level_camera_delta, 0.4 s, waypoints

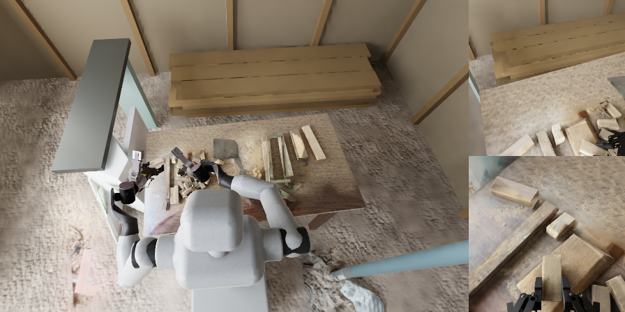R -299 1222 604, -53 71 46, 66 0 76, 22. L -412 1111 563, 17 57 80, 98 0 -21, 71. Camera 1279, -1 87 49, 100 1 0

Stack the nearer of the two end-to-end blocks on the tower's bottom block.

R501503500500500500517
